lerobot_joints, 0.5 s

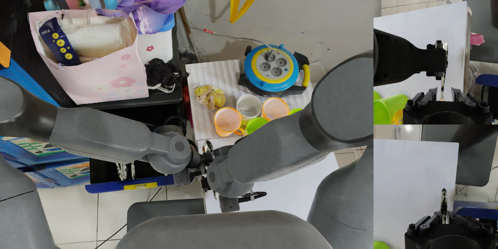R joints 76 83 -126 139 6 -5 -23, 250 -112 64, 10 1 -99, -12 99 0, 13. L joints 135 74 -85 -119 -4 12 34, 302 -98 79, 4 -40 -92, -7 91 -40, 30. Camera 102 -17 976, 36 -2 -93, -6 -100 0
{"right_j1.pos": 76.2, "right_j2.pos": 83.1, "right_j3.pos": -126.3, "right_j4.pos": 138.7, "right_j5.pos": 6.4, "right_j6.pos": -5.3, "right_j7.pos": -22.5, "right_grip.pos": 14, "left_j1.pos": 135.0, "left_j2.pos": 73.5, "left_j3.pos": -85.5, "left_j4.pos": -118.7, "left_j5.pos": -3.7, "left_j6.pos": 11.6, "left_j7.pos": 33.7, "left_grip.pos": 34}

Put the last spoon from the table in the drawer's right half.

{"right_j1.pos": 76.2, "right_j2.pos": 83.1, "right_j3.pos": -126.3, "right_j4.pos": 138.7, "right_j5.pos": 6.4, "right_j6.pos": -5.3, "right_j7.pos": -22.5, "right_grip.pos": 0, "left_j1.pos": 138.1, "left_j2.pos": 73.8, "left_j3.pos": -86.6, "left_j4.pos": -117.3, "left_j5.pos": -1.5, "left_j6.pos": 12.2, "left_j7.pos": 35.0, "left_grip.pos": 35}
